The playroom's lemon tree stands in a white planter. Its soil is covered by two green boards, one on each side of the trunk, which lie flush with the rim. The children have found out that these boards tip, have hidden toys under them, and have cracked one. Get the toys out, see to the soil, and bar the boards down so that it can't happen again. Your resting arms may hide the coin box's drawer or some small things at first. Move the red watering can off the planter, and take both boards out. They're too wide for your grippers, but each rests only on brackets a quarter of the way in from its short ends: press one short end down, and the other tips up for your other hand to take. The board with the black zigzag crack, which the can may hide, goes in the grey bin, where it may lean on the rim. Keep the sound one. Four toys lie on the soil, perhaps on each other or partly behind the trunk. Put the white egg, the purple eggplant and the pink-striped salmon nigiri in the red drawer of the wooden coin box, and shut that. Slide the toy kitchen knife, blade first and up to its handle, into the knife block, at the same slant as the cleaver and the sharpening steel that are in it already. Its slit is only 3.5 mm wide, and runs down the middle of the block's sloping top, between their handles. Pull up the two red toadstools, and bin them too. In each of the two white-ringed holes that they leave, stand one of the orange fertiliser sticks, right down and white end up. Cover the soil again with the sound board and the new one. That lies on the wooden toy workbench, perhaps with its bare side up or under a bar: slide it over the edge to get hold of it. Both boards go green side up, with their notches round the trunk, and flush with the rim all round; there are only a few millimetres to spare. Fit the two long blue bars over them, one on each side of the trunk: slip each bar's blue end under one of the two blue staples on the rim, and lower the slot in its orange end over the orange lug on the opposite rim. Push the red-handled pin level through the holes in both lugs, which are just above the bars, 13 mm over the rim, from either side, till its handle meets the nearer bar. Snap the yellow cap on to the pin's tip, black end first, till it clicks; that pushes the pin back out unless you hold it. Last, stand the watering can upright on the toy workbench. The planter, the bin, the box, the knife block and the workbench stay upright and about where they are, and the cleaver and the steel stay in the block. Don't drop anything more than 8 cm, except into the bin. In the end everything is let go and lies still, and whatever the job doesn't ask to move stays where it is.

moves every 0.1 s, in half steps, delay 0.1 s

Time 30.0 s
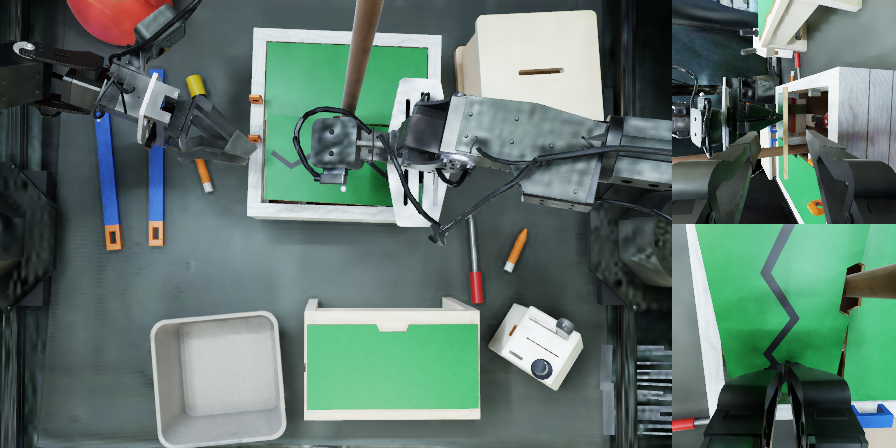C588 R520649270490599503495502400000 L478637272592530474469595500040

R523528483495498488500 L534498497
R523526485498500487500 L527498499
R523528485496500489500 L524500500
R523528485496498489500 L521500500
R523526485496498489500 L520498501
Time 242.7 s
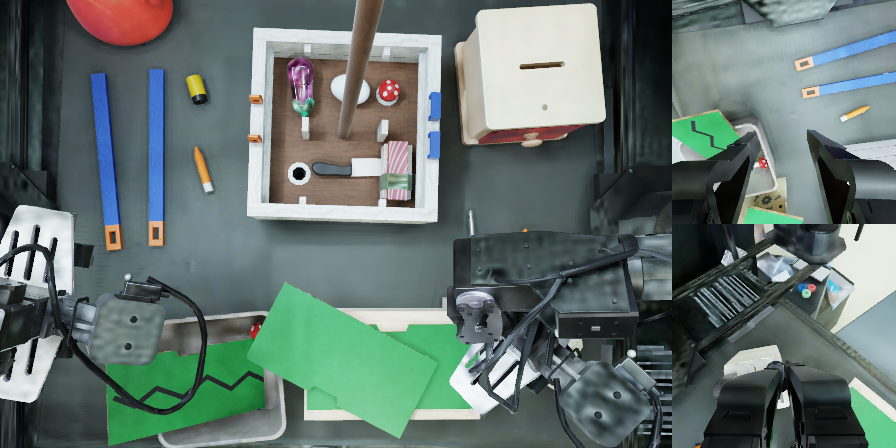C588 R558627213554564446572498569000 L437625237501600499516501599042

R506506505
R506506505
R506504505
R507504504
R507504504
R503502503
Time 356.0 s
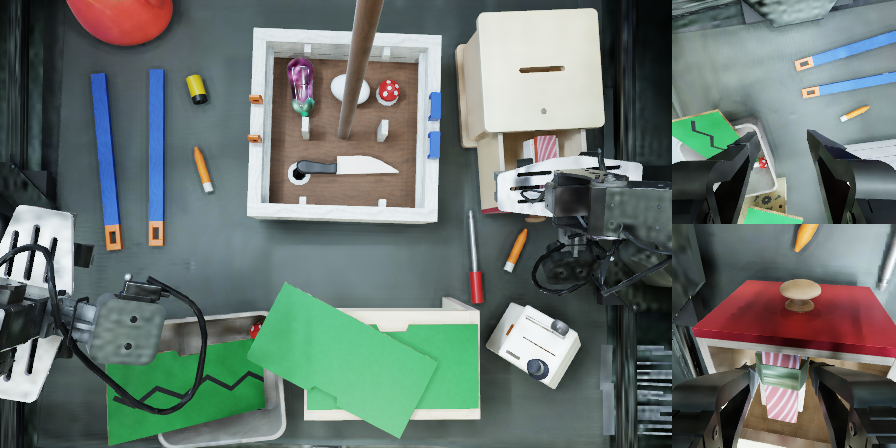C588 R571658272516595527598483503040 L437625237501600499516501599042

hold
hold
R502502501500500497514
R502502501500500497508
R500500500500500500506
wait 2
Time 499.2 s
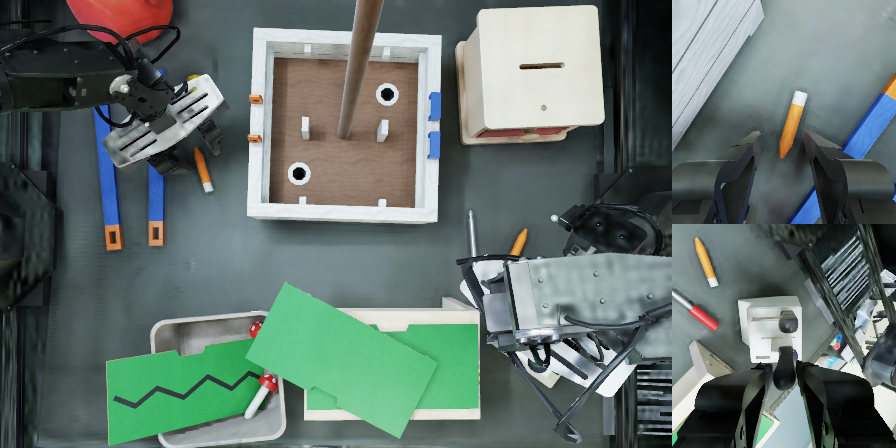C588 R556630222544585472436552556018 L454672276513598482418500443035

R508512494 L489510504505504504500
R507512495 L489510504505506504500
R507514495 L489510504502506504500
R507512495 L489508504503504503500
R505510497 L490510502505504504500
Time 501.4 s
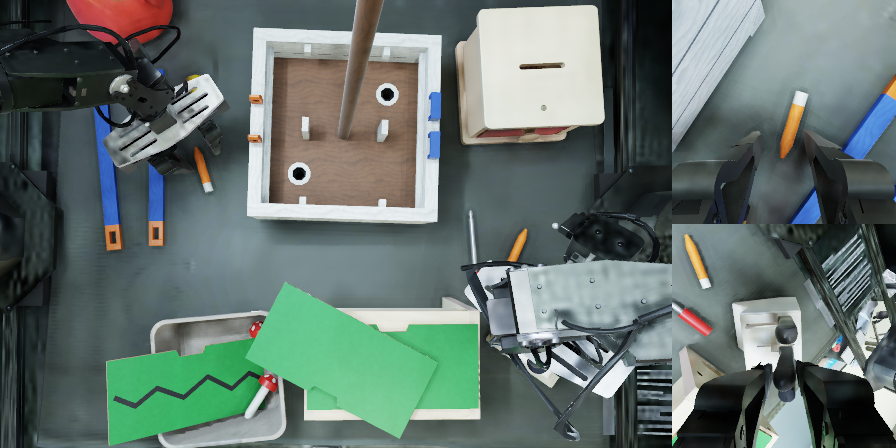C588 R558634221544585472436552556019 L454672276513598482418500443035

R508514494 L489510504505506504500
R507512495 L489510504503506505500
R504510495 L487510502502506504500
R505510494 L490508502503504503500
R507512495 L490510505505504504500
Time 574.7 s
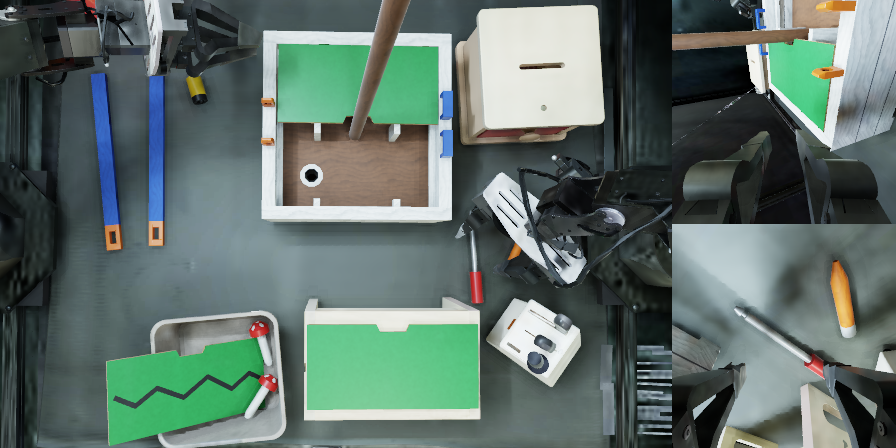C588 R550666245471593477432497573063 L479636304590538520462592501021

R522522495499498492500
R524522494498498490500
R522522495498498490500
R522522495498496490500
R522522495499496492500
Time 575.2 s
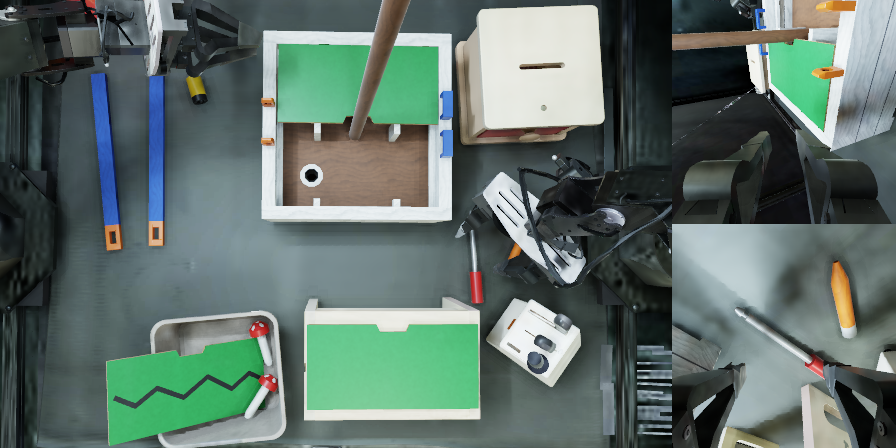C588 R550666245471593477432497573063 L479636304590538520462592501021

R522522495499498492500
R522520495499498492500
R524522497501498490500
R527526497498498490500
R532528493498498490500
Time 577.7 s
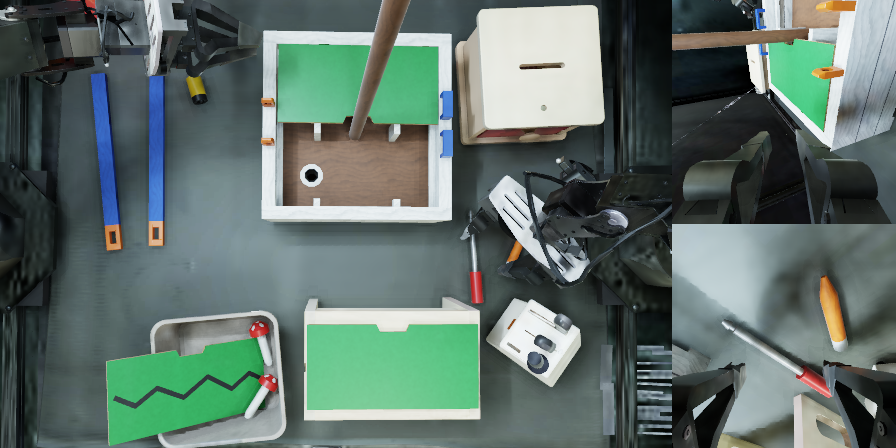C588 R552669245471593477432497573063 L479636304590538520462592501021

R525522495499498489500
R525522495498498490500
R525520495498498490500
R525522495498498490500
R525526495498496490500
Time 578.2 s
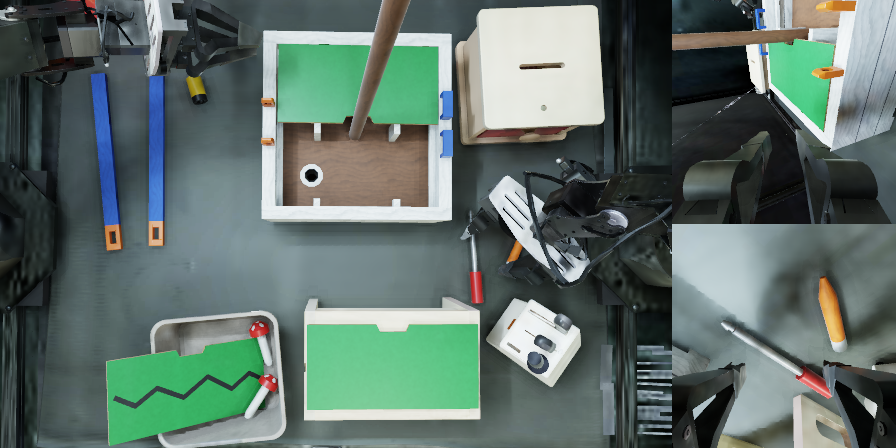C588 R552669245471593477432497573063 L479636304590538520462592501021

R525532495501498490500
R525534495501498490500
R526536494499498489500
R526534494498498490500
R526534494498498490500
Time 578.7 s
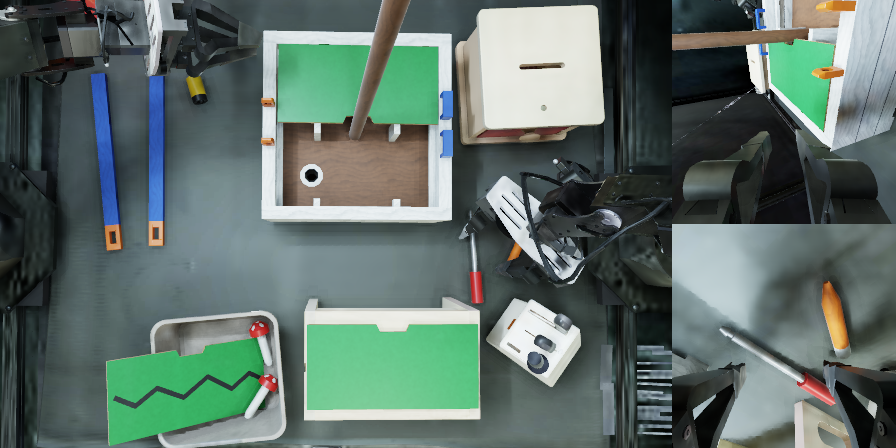C588 R552671245471593478432497573063 L479636304590538520462592501021

R526532494498498490500
R528532495498498490500
R528528495501498490500
R527524497501498490500
R527524497499498489500
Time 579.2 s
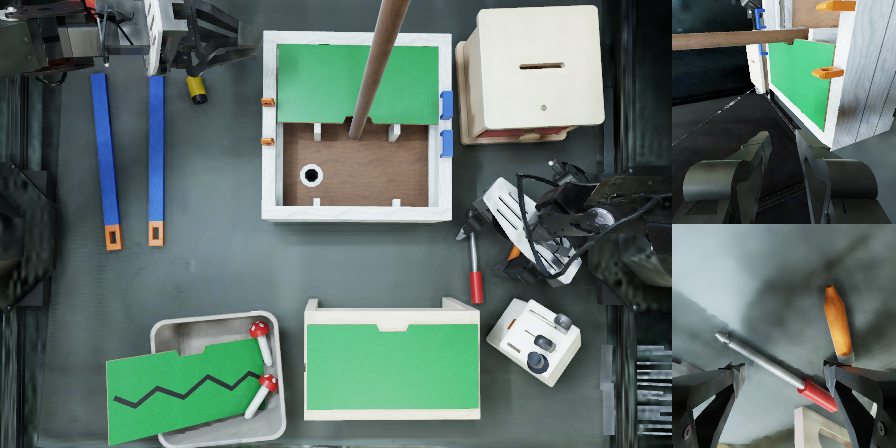C588 R552673245471593477432497573063 L479636304590538520462592501021

R528524495499498489500
R528524495499498489500
R530524496499498489500
R530524496499498489500
R530524496499498489500
R530524496499498489500
R530524496499498489500
R530524496499498489500
R530524496499498489500
R530524496499498489500
R530524496499498489500
R530524496499498489500
R530524496499498489460
R530524496499498489460
R530524496501498490460
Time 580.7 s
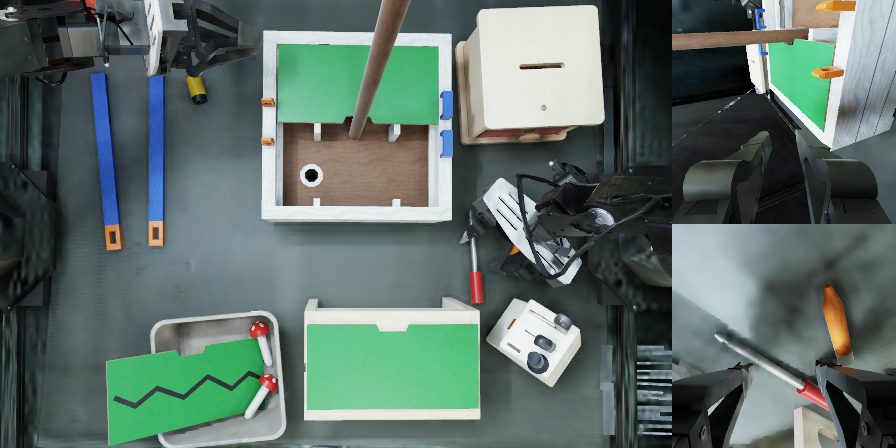C588 R552673245471593477432497573041 L479636304590538520462592501021

R530520496499498492469
R525516498499498492482
R500500500500500500494
R500500500500500500494
R500500500500500500494
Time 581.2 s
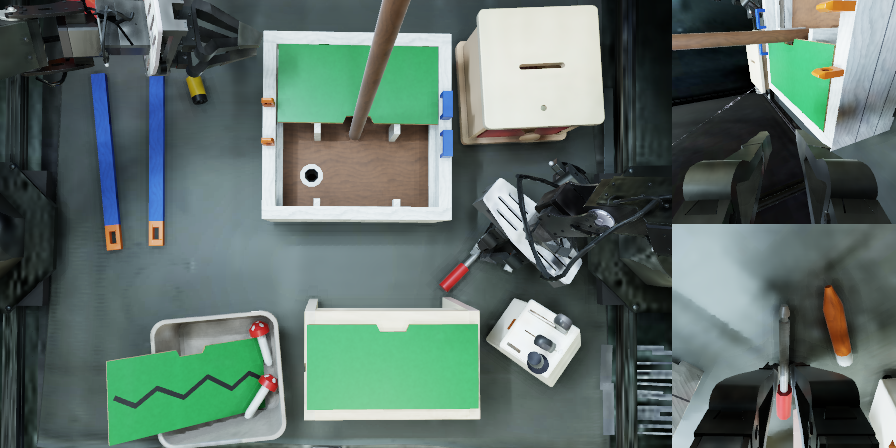C588 R552673245471593477432496573007 L479636304590538520462592501021

hold
hold
hold
R501500498
hold
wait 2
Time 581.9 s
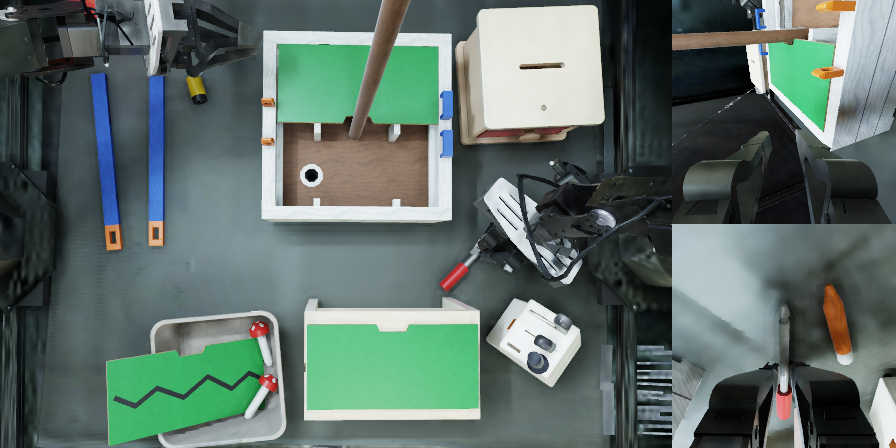C588 R552673245471593477432496573007 L479636304590538520462592501021

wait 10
R500496500
R500492500
R499488502
R499488502
R499488502
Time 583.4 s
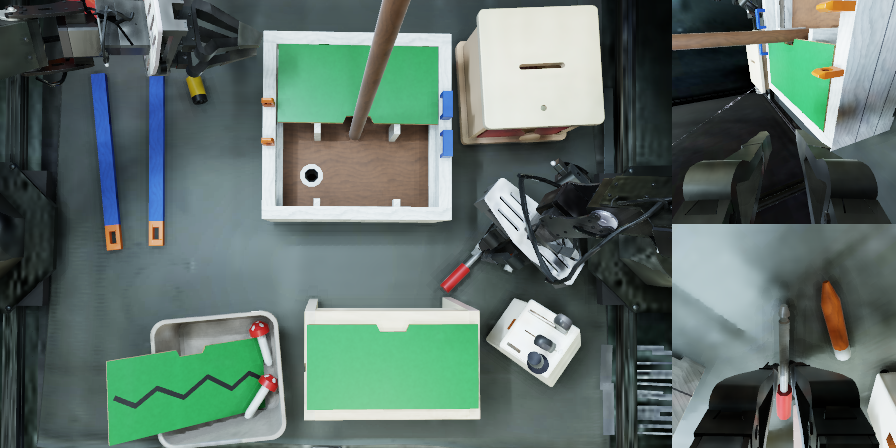C588 R552672245472593477432497573007 L479636304590538520462592501021

R499488502
R497490503
R497494503
R497496503
R497498503
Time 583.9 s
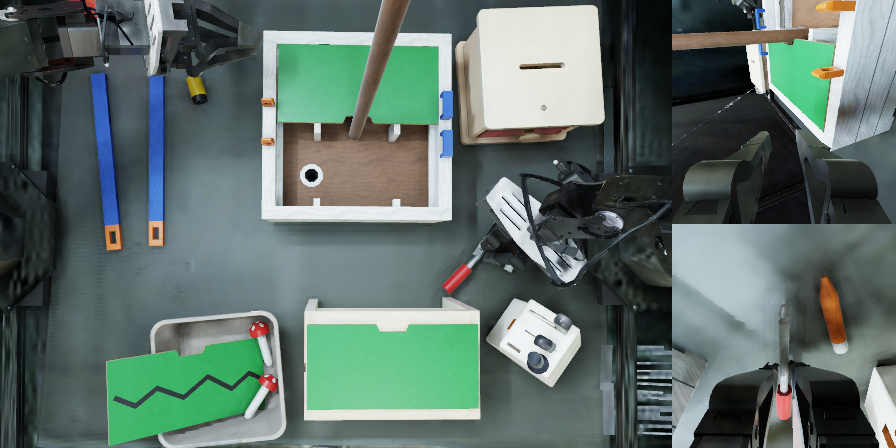C588 R552670244472593477431497573007 L479636304590538520462592501021

R497498503
R496498502
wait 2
R499502504
R499506504501500498494
R499508504500500497494
R502510504
R502510504500500497494
R502510504500500497494
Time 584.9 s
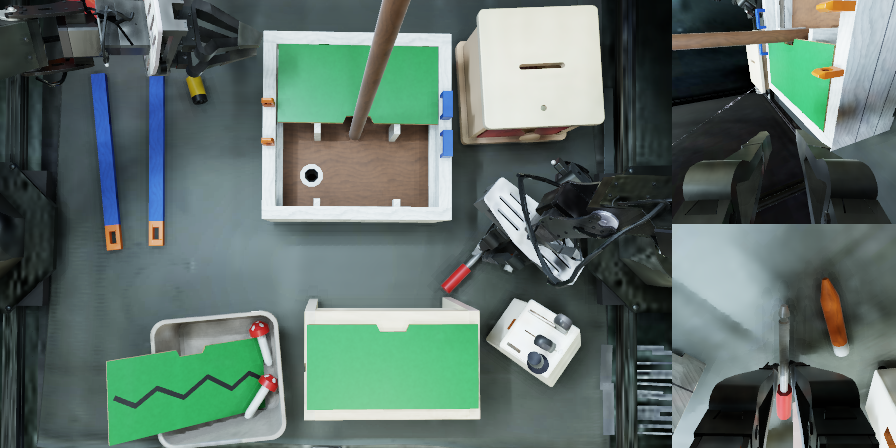C588 R552671244473593477431498573007 L479636304590538520462592501021

R503510503500498494494
R503510503
R503508503
R503504503
hold
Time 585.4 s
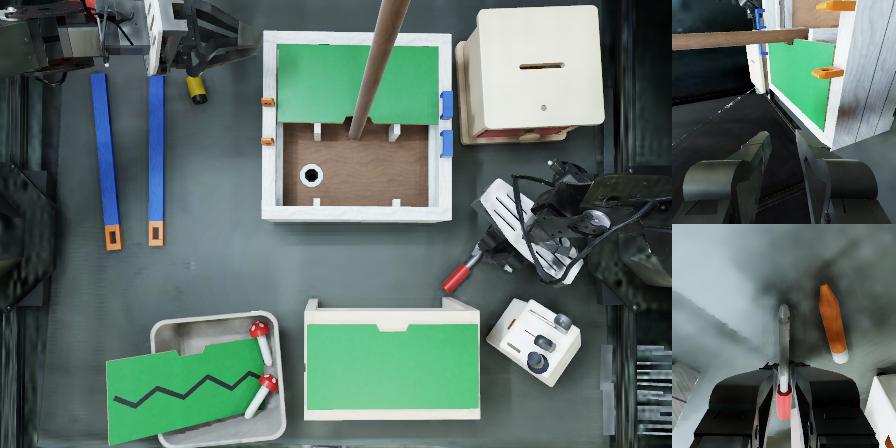C588 R553673244475594476431500572007 L479636304590538520462592501021

hold
hold
hold
hold
hold
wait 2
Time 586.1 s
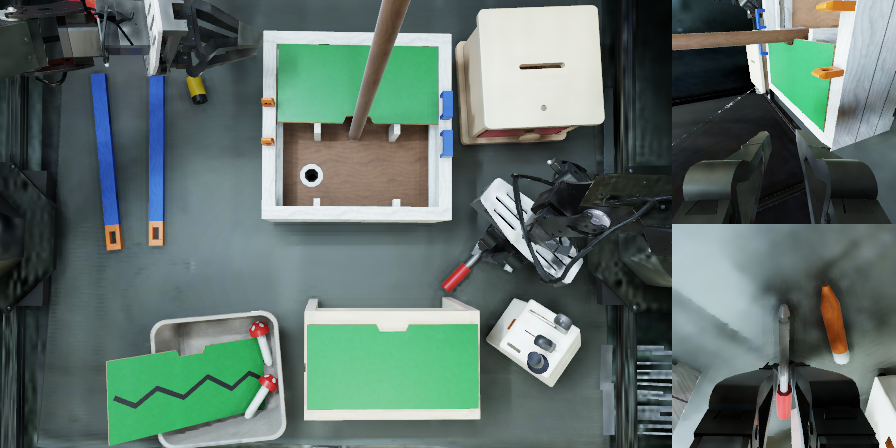C588 R553673245475594476431500572007 L479636304590538520462592501021

hold
hold
R500502500500502500524
R503504500500500500524
R510504506504500495517
R518504513509500489500
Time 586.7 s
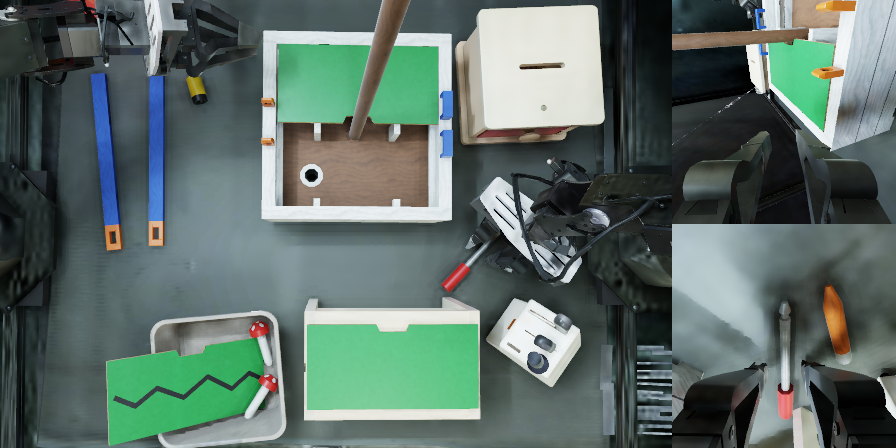C588 R552673245475594477431499572028 L479636304590538520462592501021

R521502515510500488500
R515498513512498489500
R512500510511498491500
R511498509509496492500
R509498508508496494500
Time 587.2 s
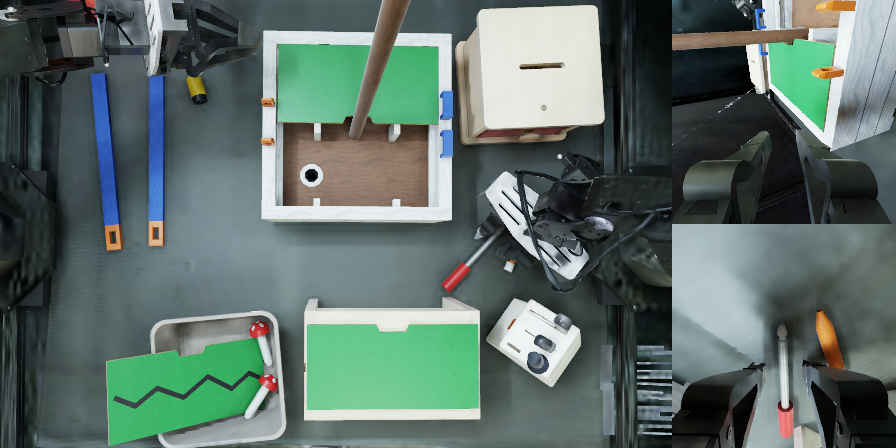C588 R556673248482597484432500574029 L479636304590538520462592501021

R508498507508496494500
R505498507507496495500
R505498504504496495500
R502498504504498495500
R502498504
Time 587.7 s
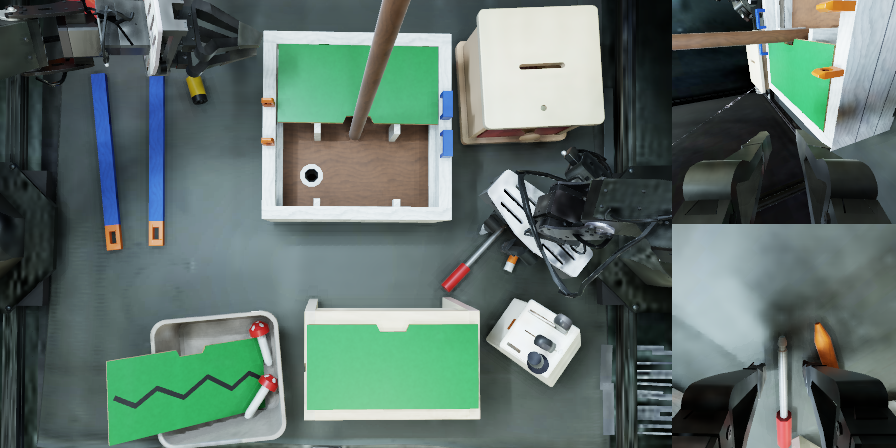C588 R558674250487598488431500573029 L479636304590538520462592501021

R500498503504500498500
R499498502
R502498501504498498500
R503498503
hold
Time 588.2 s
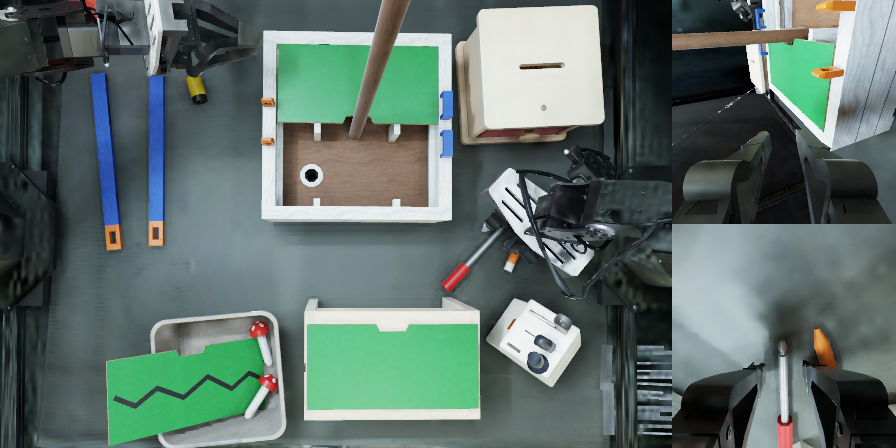C588 R559674251488599490432499573029 L479636304590538520462592501021

hold
hold
hold
hold
R497498497
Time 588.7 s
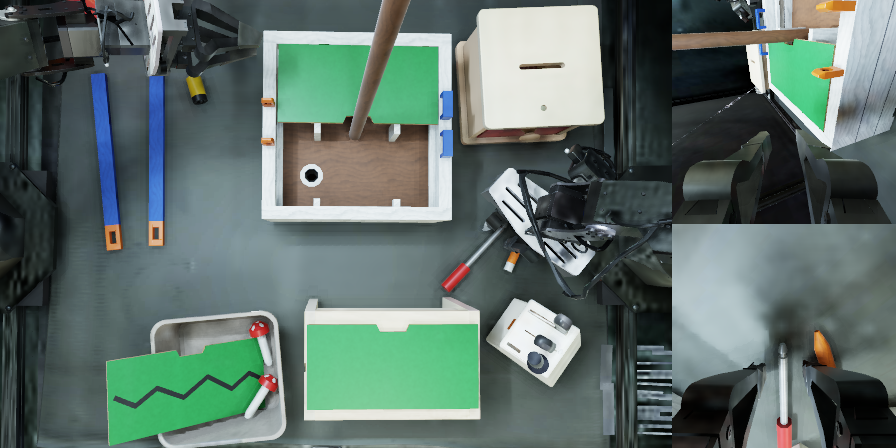C588 R559674251489599490431499573029 L479636304590538520462592501021

R497498497
R496498499
R496498499
R496498499
hold
R496498499
R496498499
R496498499
R497498500500500500471
R499498502501500498471
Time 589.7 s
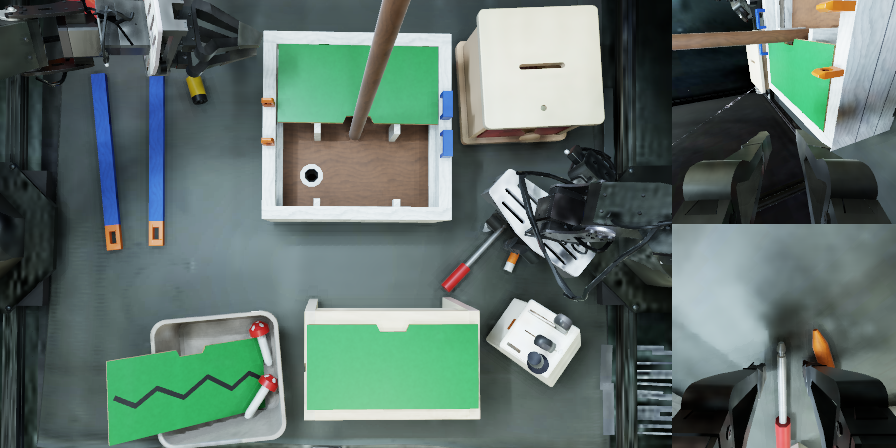C588 R559673251489599490431499572023 L479636304590538520462592501021

R500500500501500498484
R498500499500500500494
R498500499500500500494
R500500500500500500494
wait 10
R500500500500500500524
R500500500500500500524
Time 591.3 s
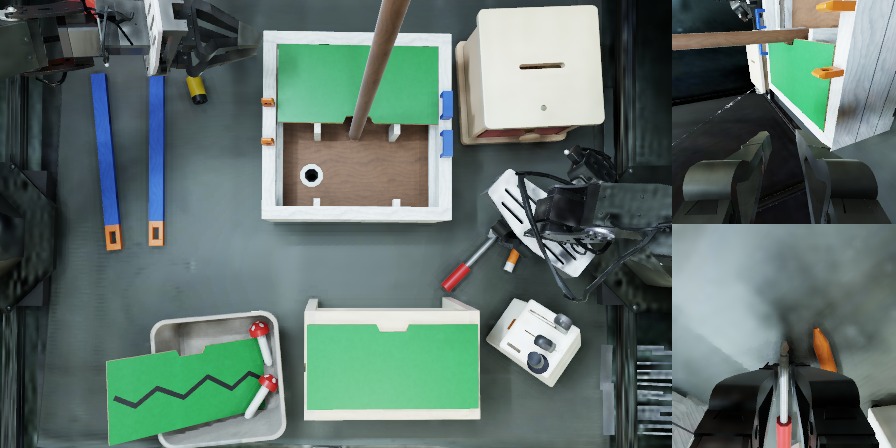C588 R559673251489599491431499573010 L479636304590538520462592501021

R500500500500500500518
hold
hold
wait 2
R500492500
R500482500
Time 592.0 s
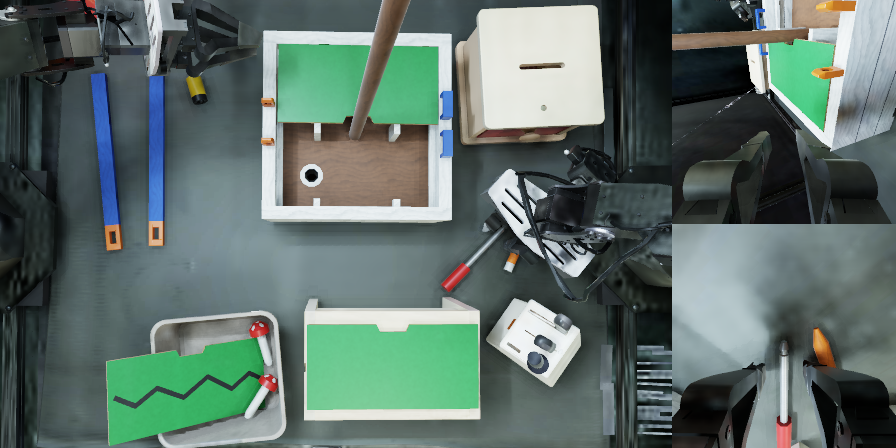C588 R559673251490599491431499573030 L479636304590538520462592501021

R499478502
R497478500
R497482500
R499484502
R499486502
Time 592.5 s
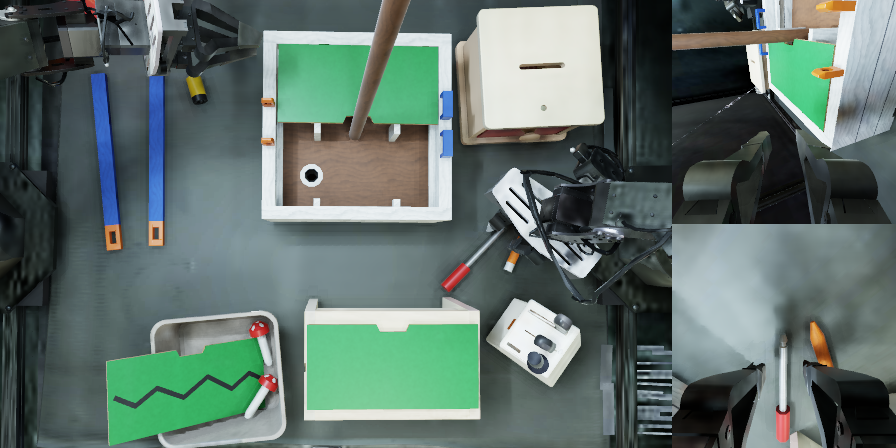C588 R559669251490599491431500572030 L479636304590538520462592501021

R497486500
R497488500
R499488502
R497488500
R496488502
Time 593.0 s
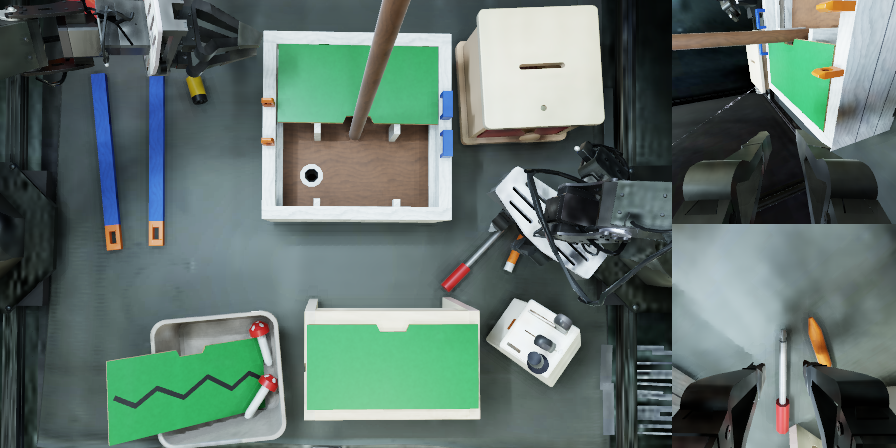C588 R559667251490599491431500572030 L479636304590538520462592501021

R497492500
R499494502
R497496500
hold
R496498502
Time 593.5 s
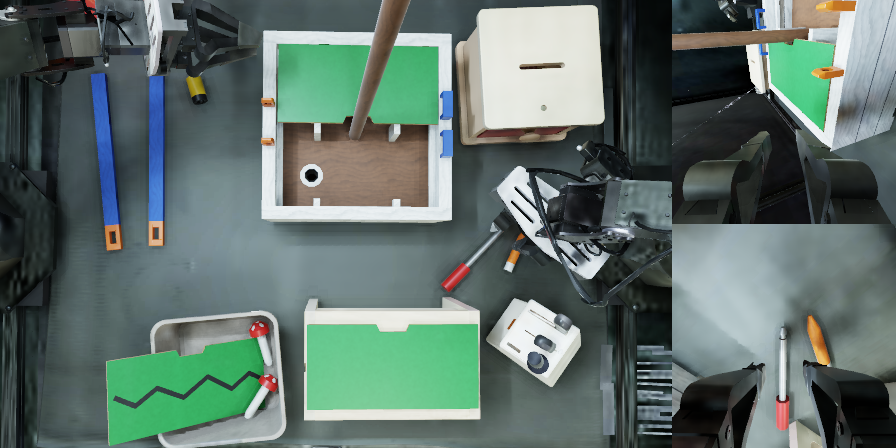C588 R559666251490599491431500572030 L479636304590538520462592501021

R496498502
R497498500
hold
R493478499501496498534
R486456498503490500534
R474430493507476498521
R464414490511466496500
R458414488514458496500
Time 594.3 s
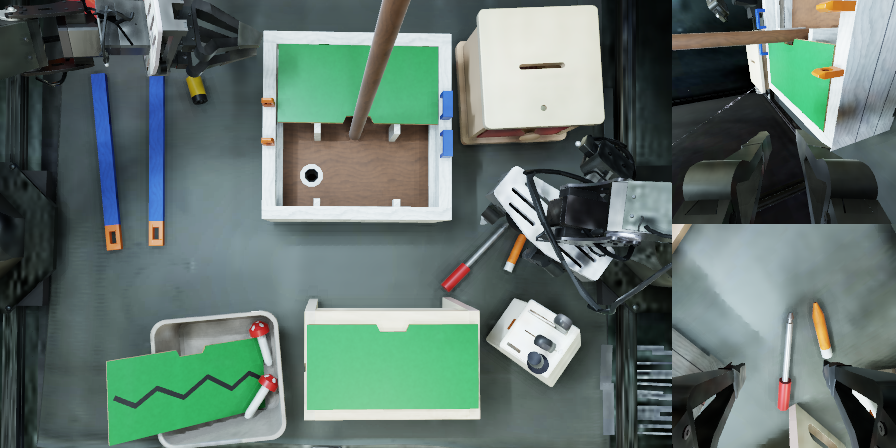C588 R556658250492599493425499566063 L479636304590538520462592501021

R456418486514456496500
R455448488515456495500
R455474488514456493500
R455510488514458493500
R457534489514460496500
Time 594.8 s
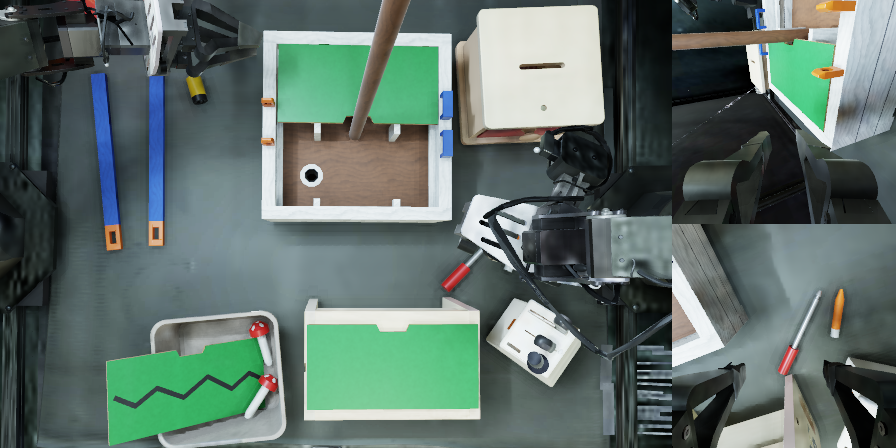C588 R547646247498600501407497538063 L479636304590538520462592501021

R458550490513464498500
R461556493511466496500
R467552493510472498500
R471546494508476499500
R475538495506480500500
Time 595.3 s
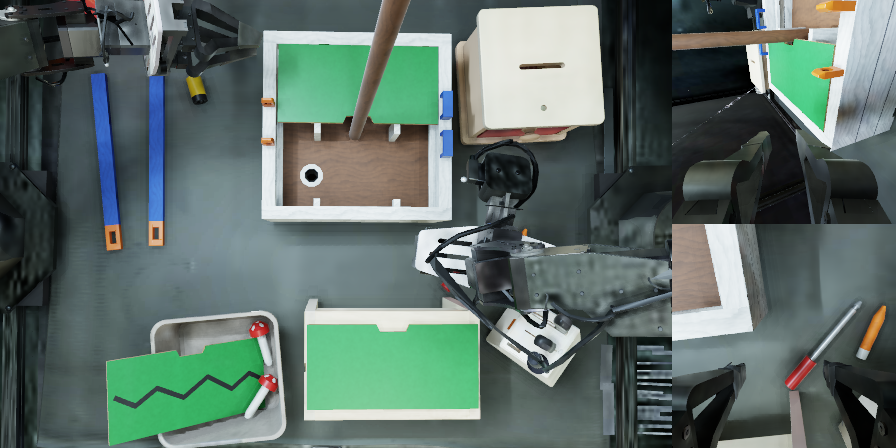C588 R539658244500600509401499513063 L479636304590538520462592501021

R478534495504482501500
R484530497504488501500
R487526497502492501500
R493524499
R497522500
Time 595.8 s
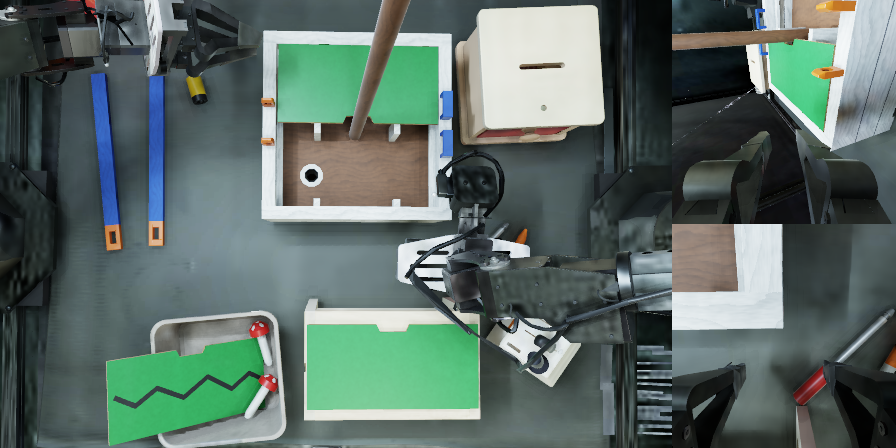C588 R536665243500599512400499504063 L479636304590538520462592501021

R499520502
R503520503
R507520504
R509520502
R509518502
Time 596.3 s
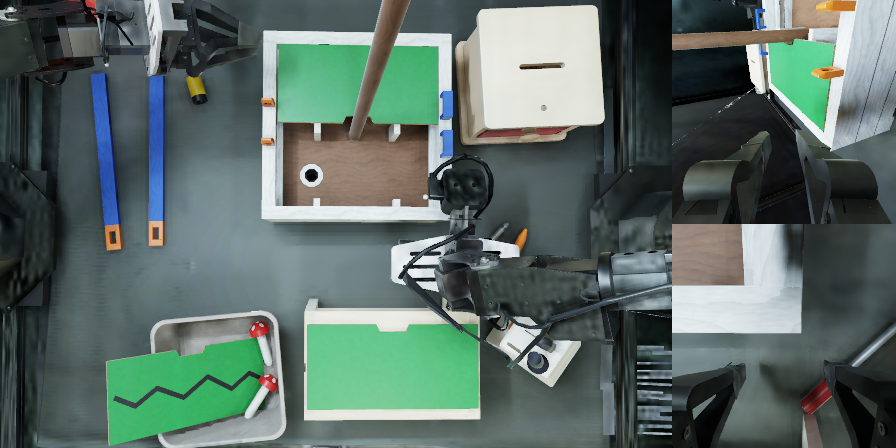C588 R534669243498599511400498502063 L479636304590538520462592501021

R507518504
R510518503
R510516503
R509512502
R507508504
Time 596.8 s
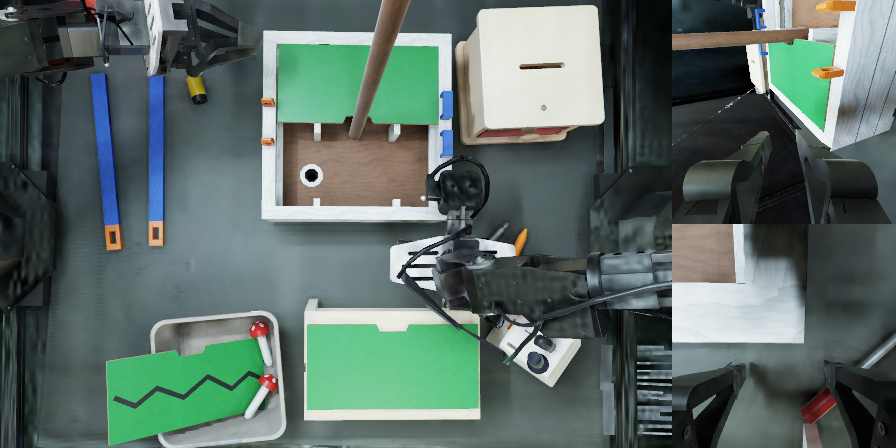C588 R534672243498599511400498502063 L479636304590538520462592501021

R507504504
R509504502
R510502503
R510502503
R507502504
R509502502
R509502502
R507502504
R507502504
R509502502
R509502502
R507502504
R507502504
R507502504
R507502504
R507502504
R507502504501502498460
R507502504501502498460
R506502502501500498460
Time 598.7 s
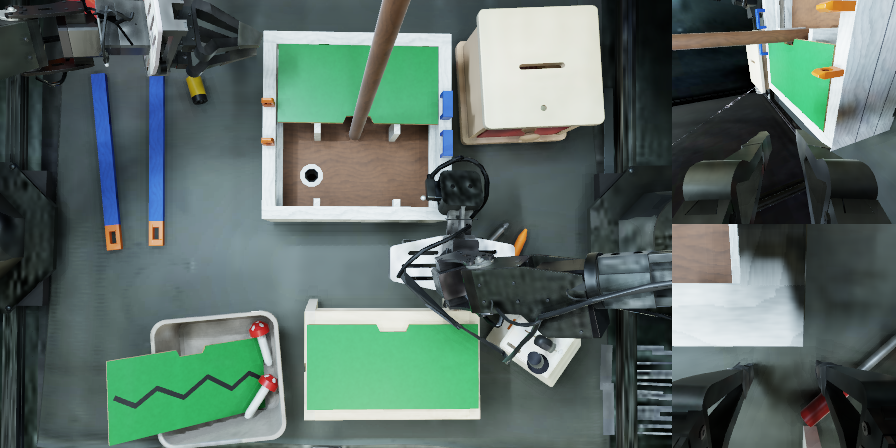C588 R535673243499599512400498502041 L479636304590538520462592501021

R507502501501500498469
R507502501501500498482
R507502501
R507502501
R507502501
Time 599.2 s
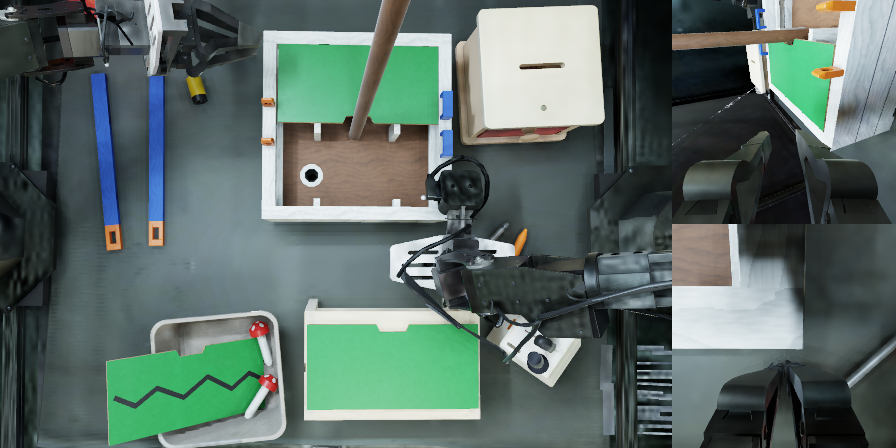C588 R535673243499599512400498502000 L479636304590538520462592501021

R507502501
R506500500
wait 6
R500486500499500502540
R500470500500500500540
R492460501499500502540
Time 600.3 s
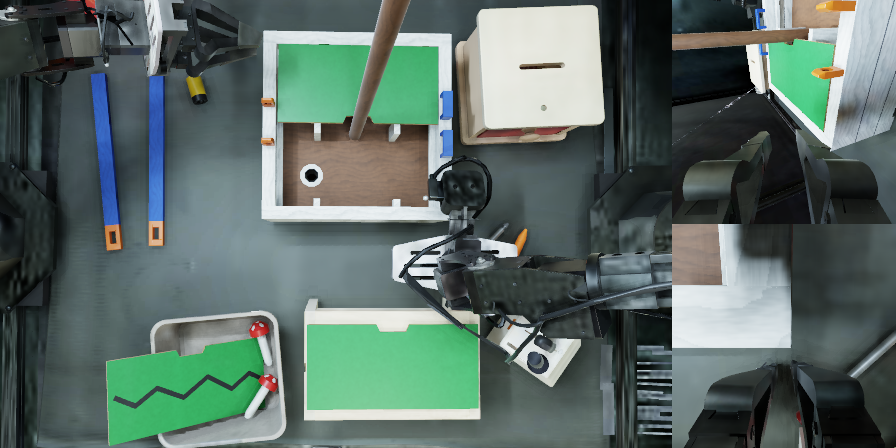C588 R536672243500599512400500503020 L479636304590538520462592501021

R480456499499500502533
R454466498499500504520
R436476498498500506509
R432488500
R433494501
